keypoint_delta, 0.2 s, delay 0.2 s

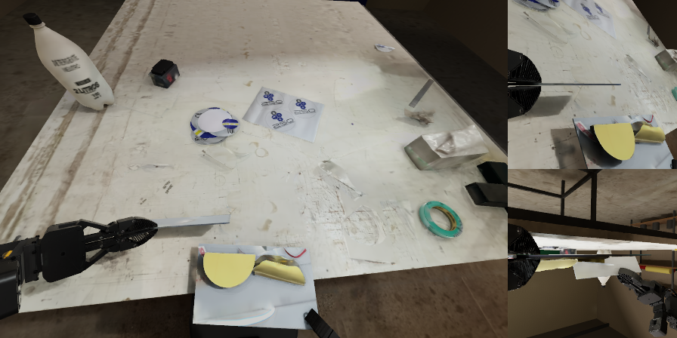R 154 484 -85, -68 0 73, -2 -100 -2, 3. L -205 422 85, 74 55 39, 8 51 -86, 3. Camera 520, 5 86 50, 100 -6 0

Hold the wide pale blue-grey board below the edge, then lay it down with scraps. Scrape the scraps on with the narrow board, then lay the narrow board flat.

R503497515505499505505508506 L482511498499492514500494505
